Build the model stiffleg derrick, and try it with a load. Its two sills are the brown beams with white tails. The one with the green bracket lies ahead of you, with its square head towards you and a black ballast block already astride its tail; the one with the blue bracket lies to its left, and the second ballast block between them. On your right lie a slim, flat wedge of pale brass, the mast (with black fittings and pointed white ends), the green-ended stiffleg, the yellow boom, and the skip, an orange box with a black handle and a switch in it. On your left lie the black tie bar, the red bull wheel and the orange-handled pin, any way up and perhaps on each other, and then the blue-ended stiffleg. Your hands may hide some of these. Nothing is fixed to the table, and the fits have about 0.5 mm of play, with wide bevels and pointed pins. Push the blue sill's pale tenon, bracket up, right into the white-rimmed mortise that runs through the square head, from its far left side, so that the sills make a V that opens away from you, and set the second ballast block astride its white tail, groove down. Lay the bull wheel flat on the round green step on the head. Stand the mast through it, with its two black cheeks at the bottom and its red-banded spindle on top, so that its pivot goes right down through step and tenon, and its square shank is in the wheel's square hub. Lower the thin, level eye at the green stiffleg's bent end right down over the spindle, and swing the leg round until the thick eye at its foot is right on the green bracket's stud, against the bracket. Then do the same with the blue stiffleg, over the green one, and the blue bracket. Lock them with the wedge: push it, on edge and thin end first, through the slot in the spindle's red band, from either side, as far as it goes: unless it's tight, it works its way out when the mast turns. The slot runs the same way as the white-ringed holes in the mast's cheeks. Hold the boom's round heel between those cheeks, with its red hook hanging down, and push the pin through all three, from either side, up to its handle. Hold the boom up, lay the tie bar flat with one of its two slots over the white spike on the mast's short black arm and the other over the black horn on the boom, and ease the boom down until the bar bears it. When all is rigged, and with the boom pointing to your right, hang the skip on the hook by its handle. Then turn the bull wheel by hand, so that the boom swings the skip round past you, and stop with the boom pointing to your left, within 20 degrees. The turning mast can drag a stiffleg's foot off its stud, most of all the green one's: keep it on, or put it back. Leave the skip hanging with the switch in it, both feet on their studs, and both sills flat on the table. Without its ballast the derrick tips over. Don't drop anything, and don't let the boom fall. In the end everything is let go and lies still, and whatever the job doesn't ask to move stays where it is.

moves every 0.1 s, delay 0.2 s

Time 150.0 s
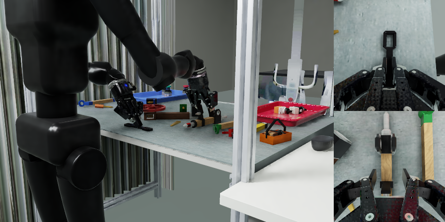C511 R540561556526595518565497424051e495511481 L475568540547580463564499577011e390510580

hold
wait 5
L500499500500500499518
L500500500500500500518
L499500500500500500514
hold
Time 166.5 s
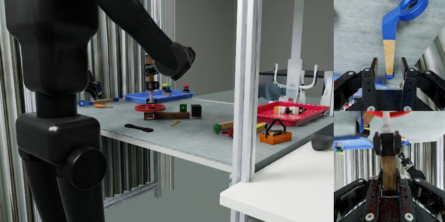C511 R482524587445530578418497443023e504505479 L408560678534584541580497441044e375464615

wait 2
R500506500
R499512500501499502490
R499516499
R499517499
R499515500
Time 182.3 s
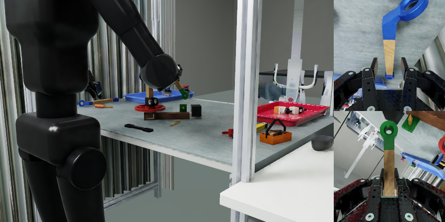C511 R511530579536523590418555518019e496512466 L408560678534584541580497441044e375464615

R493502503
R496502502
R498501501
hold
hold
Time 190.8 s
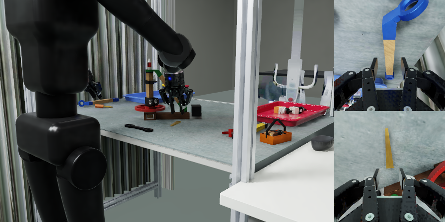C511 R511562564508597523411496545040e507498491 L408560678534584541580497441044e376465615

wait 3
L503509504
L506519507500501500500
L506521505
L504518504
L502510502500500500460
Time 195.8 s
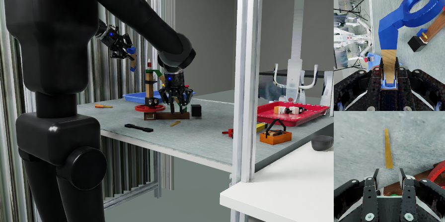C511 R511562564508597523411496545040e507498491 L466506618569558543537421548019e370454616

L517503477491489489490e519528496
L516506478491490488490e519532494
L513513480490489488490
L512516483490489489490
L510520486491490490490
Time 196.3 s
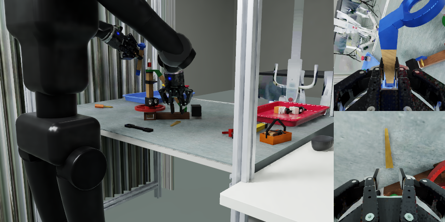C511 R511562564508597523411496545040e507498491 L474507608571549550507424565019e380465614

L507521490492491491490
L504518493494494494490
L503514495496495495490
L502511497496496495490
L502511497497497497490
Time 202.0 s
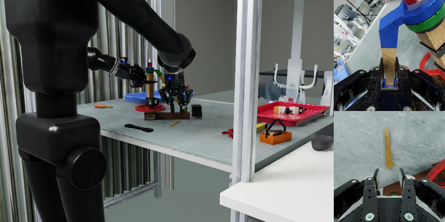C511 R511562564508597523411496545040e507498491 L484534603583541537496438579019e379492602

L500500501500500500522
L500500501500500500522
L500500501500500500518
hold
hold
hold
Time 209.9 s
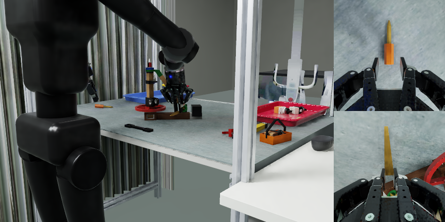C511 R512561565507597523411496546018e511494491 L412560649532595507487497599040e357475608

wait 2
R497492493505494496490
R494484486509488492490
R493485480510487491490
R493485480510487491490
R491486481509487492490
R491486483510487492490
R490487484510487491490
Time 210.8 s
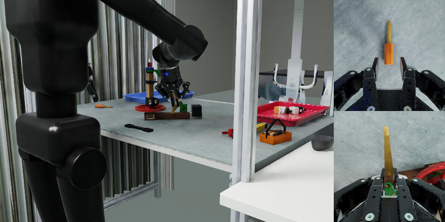C511 R509552558515589543403505524018e515492477 L412560649532595507487497599040e357475608

R490488484509487491490
R489488486509486492490
R489489487509487491490
R489490488510487491490
R487490489510486492490e495500472
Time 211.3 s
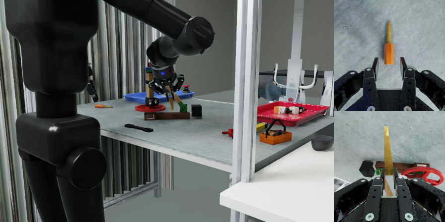C511 R505544553516576563402520501018e517489462 L412560649532595507487497599040e357475608

R489491489509487492490e494500473
R488491491509488492490
R488491492509487491490
R486492493509487491490
R487493495509487492490
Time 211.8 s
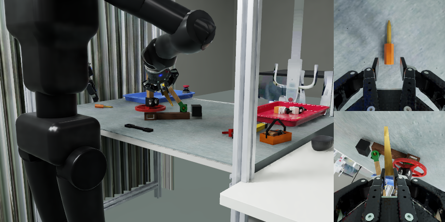C511 R498537550509559580409538482018e516487450 L412560649532595507487497599040e357475608

R486493496510487492490
R493497497505493495490
R498502497
hold
hold
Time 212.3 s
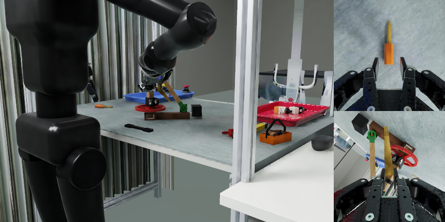C511 R494534549501549587417550473018e516484445 L412560649532595507487497599040e357475608

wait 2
R495496500505495496490
R489492500509489492490
R486494499509487492490
R487494501510487492490
R487494502510487491490
R487495502509487491490
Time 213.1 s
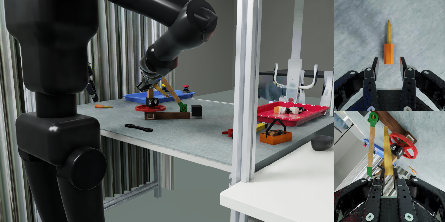C511 R488529551489535593430564468018e516484444 L412560649532595507487497599040e357475608

R487494504509487491490
R487493506510487491490
R486492508510487492490
R487492509510487492490
R487492511511487491490
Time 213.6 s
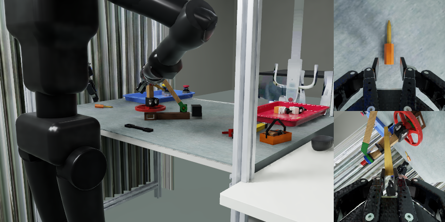C511 R481525553471521593451580466018e516484446 L412560649532595507487497599040e357475608

R487492512510487491490
R486491513510487491490
R486490514511487491490e499509515
R486490515511487492490e498510517
R487491516510487492490
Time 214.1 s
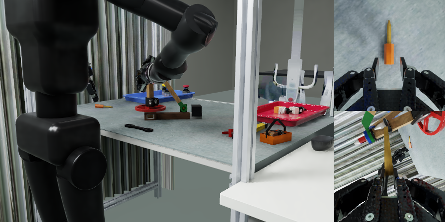C511 R473519560450510586473593474018e517486453 L412560649532595507487497599040e357475608

R489491516510488492490
R491490515509490493490
R492492513507492494490
R496495508504496497490
R497496506503497498490
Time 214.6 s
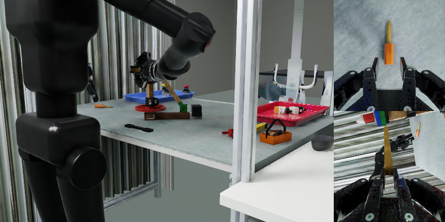C511 R467515566434505575490598485018e517489462 L412560649532595507487497599040e357475608

R496496506504496497490
R496495507504495497490
R496496507503496498490
R496496507503497498490
R496496506504496497490
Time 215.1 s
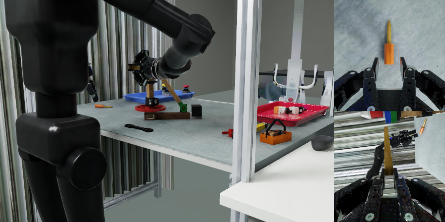C511 R465513569430504571496599490018e518489467 L412560649532595507487497599040e357475608

R497496505504496497490
R498497504
R499498502
hold
hold
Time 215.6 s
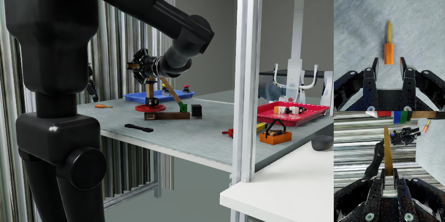C511 R463512571427504568499600493018e518489470 L412560649532595507487497599040e357475608

R501500504
R502500508
R502499506
R502499505
R502500506
R502500507
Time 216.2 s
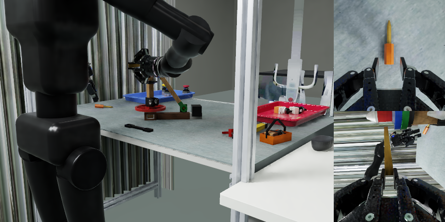C511 R464512573427504568499600494018e518490472 L412560649532595507487497599040e357475608

R503500506
R504499505
R504499505
R502500504
hold
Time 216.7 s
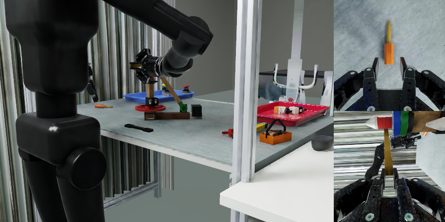C511 R466512576427504568499600494018e517490474 L412560649532595507487497599040e357475608

hold
hold
R505499503500502500490
R510499506500503500490
R515500509
R516500510
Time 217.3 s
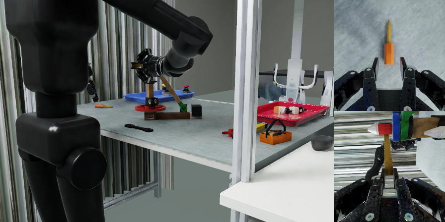C511 R468512578428504570499600494018e517490475 L412560649532595507487497599040e357475608

R510499506
R508499505
R509500506
R509500506
R507500505
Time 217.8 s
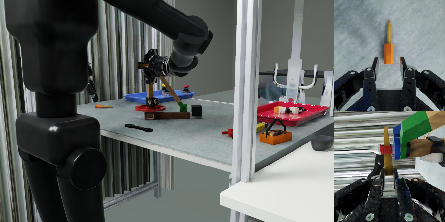C511 R474512581428504570499600494018e517489477 L412560649532595507487497599040e357475608

R506500504
R506501504
R506501504
R506501504
R506501503
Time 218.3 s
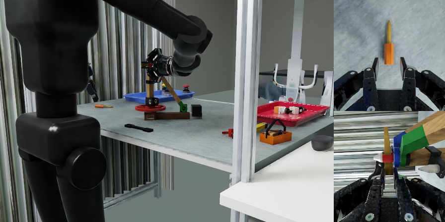C511 R477512583428503570499600494018e517489479 L412560649532595507487497599040e357475608

R505501502
R504502501
R503502501
R503502501
R503502501
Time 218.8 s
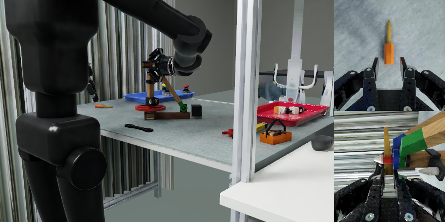C511 R478512584428503569499600494018e517489480 L412560649532595507487497599040e357475608

R503502501
R503502501
R503501501
R503501501
R503502501
R503502500
R502502500
R502502500
R504502501
R506502502
R506502502
R505502502
R503502501
R503502501
R502502501
R502502501
R502502501
R503502501
R503502501
R502502500
R502502500
R502502500
R502502500
R502502500499500500515
R502502500499500500515
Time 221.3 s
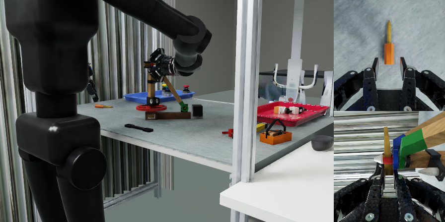C511 R479512585428503569499600495018e517489481 L412560649532595507487497599040e357475608

R502501500499500500512
hold
hold
hold
hold
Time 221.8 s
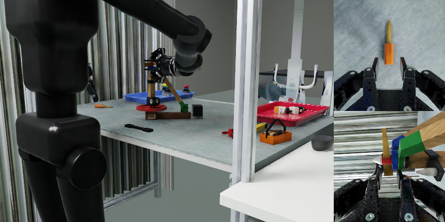C511 R479512585428504569499600493031e518488480 L412560649532595507487497599040e357475608

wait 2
R507501487500501498500
R514502474499501497500
R511502476
R513505480497500494500
R520508480495501489500
R521506483496502489500
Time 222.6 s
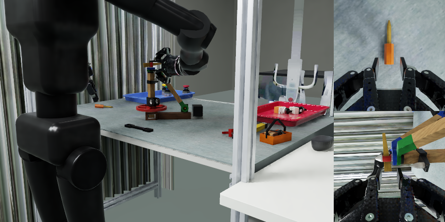C511 R486514576430510571505599490032e520484472 L412560649532595507487497599040e357475608

R520506484496501489500
R522509482494501488500
R520507484495502490500e502492484
R520507484495502489506e501494484
R522510482495501488506
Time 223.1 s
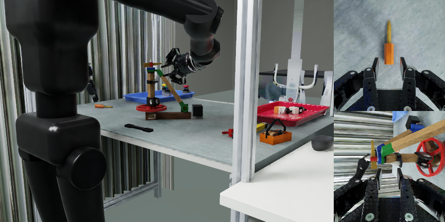C511 R500519567439532572526594480032e524477464 L412560649532595507487497599040e357475608

R520509485496501490500
R520510485495502490500
R523512483494502488500
R519509484495501489500
R519510485495501489500
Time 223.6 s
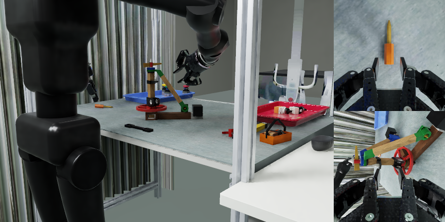C511 R514525559452552571544584469037e525473457 L412560649532595507487497599040e357475608

R522512483495502488500
R520511485495502490500
R519512485495501490506
R522514484495501488506
R521513484495502490500
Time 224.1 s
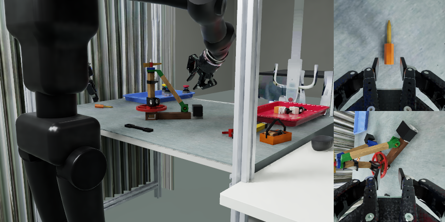C511 R526531551467567567559570459039e525468452 L412560649532595507487497599040e357475608

R520514485495502490500
R522516484494502488500
R520514485494501490500e498504495
R520514485495501490500e497505495
R521518484495502489500
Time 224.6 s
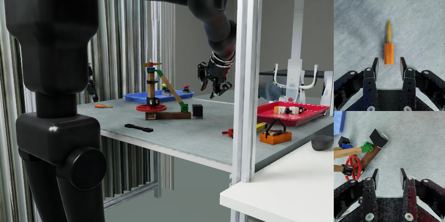C511 R541538542487578561570551450042e525467450 L412560649532595507487497599040e357475608

R519518484494502490500
R518518484494502490500
R520519484494502489500
R519519484494502490500
R518519485495501491500
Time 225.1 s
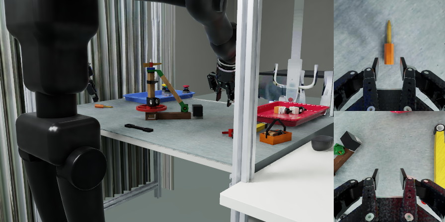C511 R555546533508585553576529441042e524468449 L412560649532595507487497599040e357475608

R518521485495501490500
R516520487495501491500
R506514493496500496500
R505511495497500496500
R506512495497500495500
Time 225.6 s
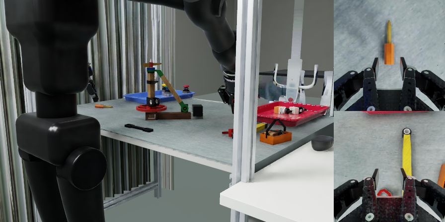C511 R566554526525586545577511437042e523471450 L412560649532595507487497599040e357475608

R504513494497500496500
R503511496498500497500
R501509497498500498500
R499508498
R499507499499499499500
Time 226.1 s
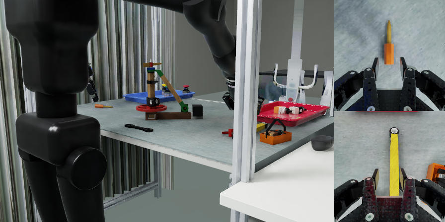C511 R571558522534585541576501435042e523473451 L412560649532595507487497599040e357475608

R499507499499499499500
R498507499498500499500
R499507499
R496506501499499500500e497507500
R495505502e497506498
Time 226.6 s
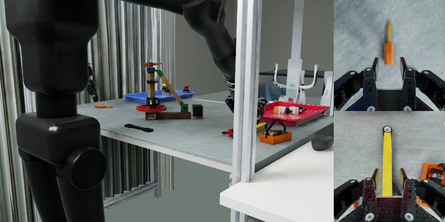C511 R574560521537584539575498434042e523474452 L412560649532595507487497599040e357475608

R493504503
R494503503
R494503502
R494503502
R496502502
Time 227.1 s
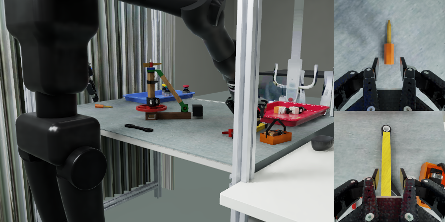C511 R574560520538584538575497434042e522475452 L412560649532595507487497599040e357475608

R498501502
hold
hold
hold
hold
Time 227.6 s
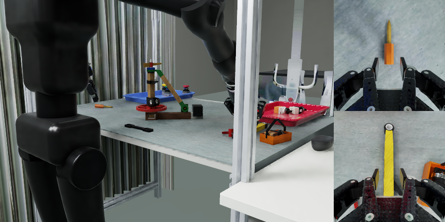C511 R573561521537585539575497434042e522477453 L412560649532595507487497599040e358476608

R504509504 L503510500
R508519509 L506521501
R507519510 L507522499
R505516508 L506518498
R503508504500500500493 L503509499500501500493
R500502501500500500493 L501503499500501500493
R500500499500500499485 L499501500500500500485
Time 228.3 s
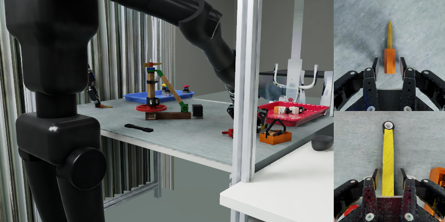C511 R576568525536585539576498435041e521481459 L415568649532595507487497599038e363480607

R501500499500500499485 L500501500500500500485
R501500498500500500485 L500501499500500501485
R501500498500500500485 L500500499500501500487
R501500499500500500487 L500500500500501500488
R500500499500500500487 L499500501500500500489
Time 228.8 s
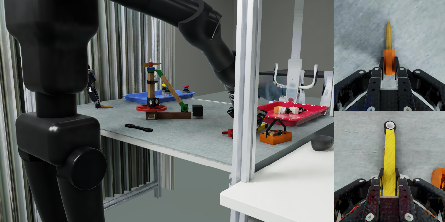C511 R576568525537584539576498435022e521482460 L415568649532595506488497599019e363481607

R500500500500500500493 L500500500500500500493
R500500500500500500493 L500500500500500500493
R500488500500500500493 L500487500500500500493
R500475500 L500475500
R502467501 L500468503
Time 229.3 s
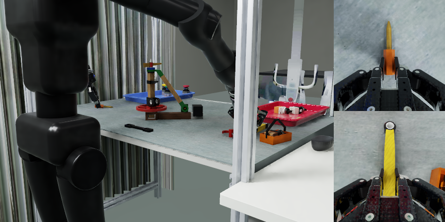C511 R575567524536585539576497435021e522480458 L415567648531595506488498599019e362479607

R502466503 L500468503
R502479503 L500480503
R502491502 L500493503
R501498501 L499499500
R501498501
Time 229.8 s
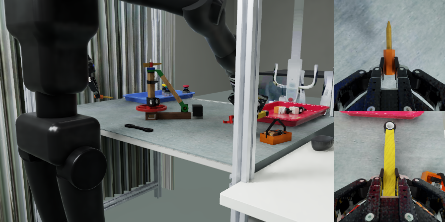C511 R576556524536585539576497435021e523474454 L415556649532595506488497599019e357474608

R501498501
R500498502
R500498502
R501499501
hold
hold
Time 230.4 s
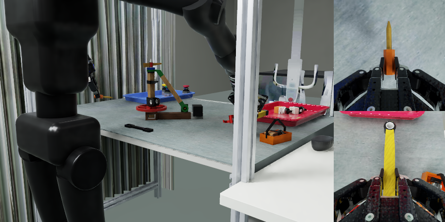C511 R576556525537585539576497435021e523474453 L414556649532595506488497599019e356474608

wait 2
R496496502498497496490 L503499485497497499490
R493491503497493492490 L504499470495495497490
R491489504497492492490 L502500464494495497490
R495493501498496495490 L499501477496497499490
R494494502498495495490 L502500477496497499490
